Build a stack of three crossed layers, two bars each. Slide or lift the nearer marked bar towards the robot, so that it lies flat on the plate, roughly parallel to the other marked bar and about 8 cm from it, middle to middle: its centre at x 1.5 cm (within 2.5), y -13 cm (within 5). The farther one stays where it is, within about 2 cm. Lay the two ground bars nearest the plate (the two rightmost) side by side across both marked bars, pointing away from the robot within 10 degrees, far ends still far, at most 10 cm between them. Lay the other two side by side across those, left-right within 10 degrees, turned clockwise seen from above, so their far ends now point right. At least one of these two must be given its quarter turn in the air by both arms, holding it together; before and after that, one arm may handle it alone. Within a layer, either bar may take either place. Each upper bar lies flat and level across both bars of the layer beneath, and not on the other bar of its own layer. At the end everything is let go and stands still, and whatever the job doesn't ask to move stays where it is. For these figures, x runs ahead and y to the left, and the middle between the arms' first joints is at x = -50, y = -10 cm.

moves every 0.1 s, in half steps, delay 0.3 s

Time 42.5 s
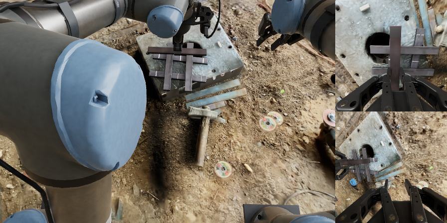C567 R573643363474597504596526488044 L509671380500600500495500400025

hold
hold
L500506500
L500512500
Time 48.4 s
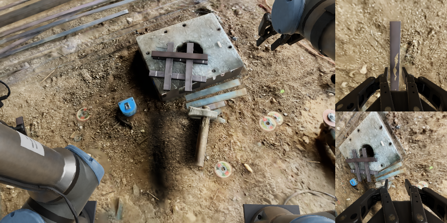C567 R573643363474597504596526488044 L368702302506600495592497539037

L501500499500500500463
L501500499500500500463
L500500500500500500475
L500500500500500500475
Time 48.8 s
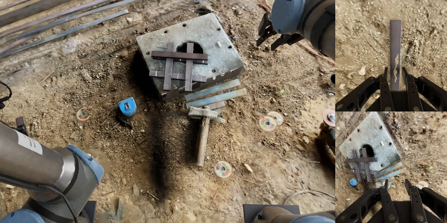C567 R573643363474597504596526488044 L368703301506600495592497539031

L500500500500500500475
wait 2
R486502497497500500500 L500484500
R472502494496498498500 L500468500
R431506486490496496500 L499424501501504501490
R403508482487494495500 L499396501506508503490
R368510477483492494500 L523368503510514504490
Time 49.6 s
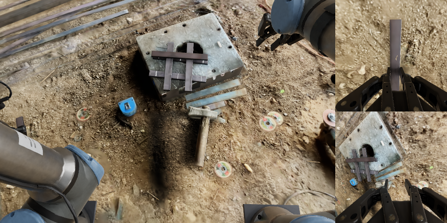C567 R572643363474597503596526488044 L368702301506600495592497539025

R356512474482492492500 L548364504513518505490
R345512471480492491500 L596392508511520506490
R346512472479492492500 L629426507511520506490
R346512472479492492500 L658468510510518504490
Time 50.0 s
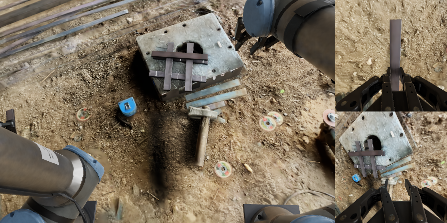C567 R557644360477597495597523489044 L369686301505600497594497535025

R346512472479492492500 L662482508511516503490
R347514469480492491500 L665494508510514502490
R345514471479492492500 L665494508510514504490
R347514469479490492500 L665494508510516504490
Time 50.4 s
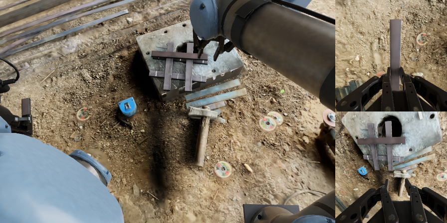C567 R525646354483597480598516492044 L394670303501600505598498522025

R347514469479492492500 L667494507510516504490
R347514467480492491500 L653494507508514503490
R348516465480492491500 L641494506508512503490
R348520459479490492505 L600496504506510503490
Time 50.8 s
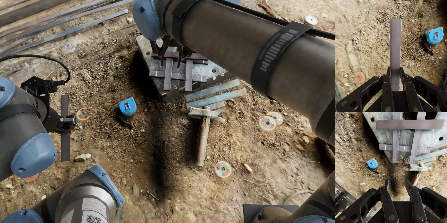C567 R498649349489594467599510496044 L424669304500599511599499513025

R351522454478490491505 L568496504504508502490
R365524454480492491505 L528498504
R379522457483494491500 L511498503
R417518468487496495500
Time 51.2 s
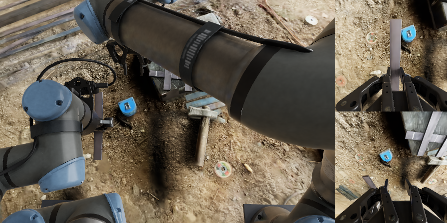C567 R470651342496589455600504501046 L447668305499599516600500505025

R443512477492496497500
R476506490
R489502497
hold
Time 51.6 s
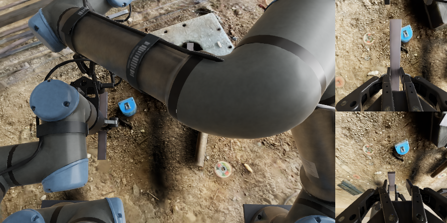C567 R450655335502584446600500504049 L450668305499599516600500504025

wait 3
R500512494
R499520487
R499538476
R498546469
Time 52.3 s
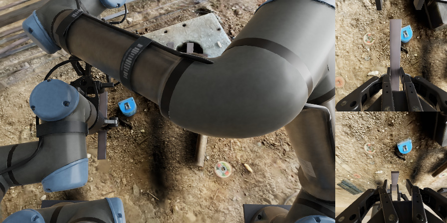C567 R448655335503584445600500505049 L450668305499599516600500504025

R498542472500502500495
R498530477500502500495
R497512489501500501460
R499504493501500501460
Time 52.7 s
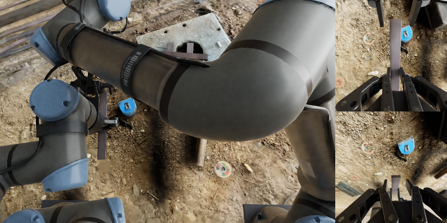C567 R448663331503584445600500505049 L450668305499599516600500504025

R499498499501500501460
R500498497500500500472
R499498499500500500474
R499498499500500500474
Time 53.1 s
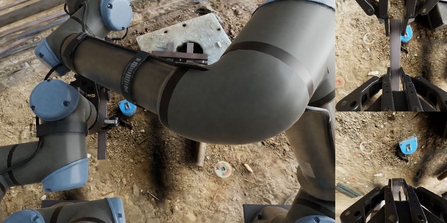C567 R448666329503584445600500505028 L450668305499599516600500504025

R499498499500500500474
R514498506499506501490 L508500509500506500490
R528498515499514501490 L518502516499514501490
R564500536497534503490 L539502538497532503490
R589502547497546503490 L552502552497546503490
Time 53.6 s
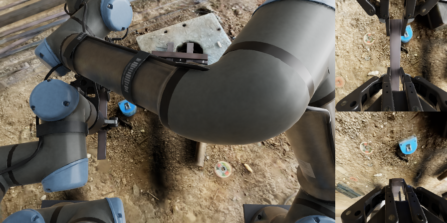C567 R448666329502584445600500504025 L450668305499599516600500504025

R613504558496558504490 L568502568496558504490
R616506558496560504490 L570502571496560504490
R619506555494562506490 L573502574497562506490
R616506550494562506490 L572502572496562504490
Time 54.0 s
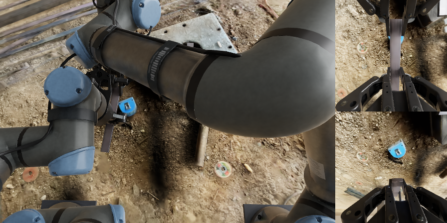C567 R458666334492583445599501487025 L455668311500599514599502487025

R615506545496562504490 L573504574496562504490
R612508542496564504490 L573504574496562504490
R608506538496562504490 L573504574496562504490
R607506537494562506490 L575502573496562504490
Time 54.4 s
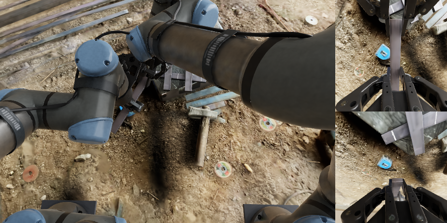C567 R479667344469581450587503451025 L468669324502599511587504451025

R602506532496562504490 L575504575496562504490
R600508529494562506490 L576504574496562504490
R596506528496562504490 L576504574496562504490
R591506526494562506490 L575502575496562504490
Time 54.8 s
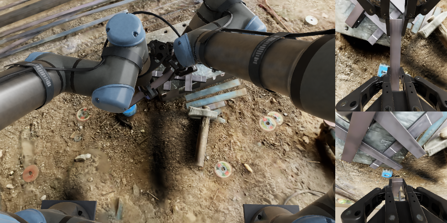C567 R501669353448578466558504418025 L483669339503600507557504418025

R584508525496562504490 L573506574496562504490
R579510522494560506490 L572508572496560504490
R558520517496546504490 L555520555497546506490
R541530511497534503490 L541530541497534503490
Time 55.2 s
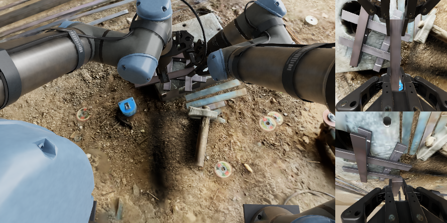C567 R518670358436576488521502402025 L496670353503600503521502402025

R520540506499516501490 L519540517499516501490
R511540503500508500490 L512540510500508500490
R504526502 L503526500
R503512500 L501512499
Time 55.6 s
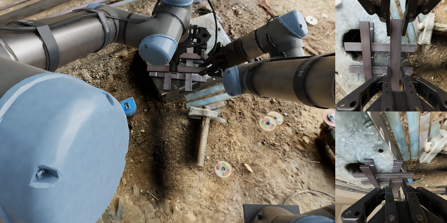C567 R528673361433574503496500400025 L505672362500600501495501400025

hold
hold
hold
R500508500 L500506500
